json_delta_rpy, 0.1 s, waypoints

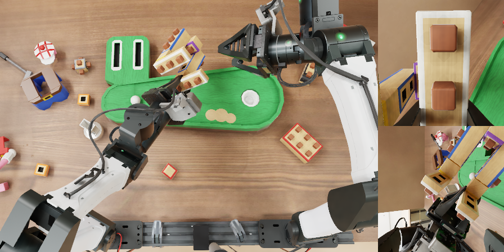R 361 -62 307, 16 86 -48, 5 -49 -87, 70. L 352 41 187, 83 -53 -19, -52 -59 -62, 31. Camera 32 22 907, 28 1 -96, -1 -100 -1

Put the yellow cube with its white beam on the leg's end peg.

{"right": {"position": {"x": 2.6, "y": -5.5, "z": -33.0}, "rotation": {"roll": -5.1, "pitch": 15.4, "yaw": -4.3}, "grip": 0.72}, "left": {"position": {"x": -1.0, "y": 0.1, "z": 6.7}, "rotation": {"roll": 0.7, "pitch": -1.6, "yaw": -0.9}, "grip": 0.19}}
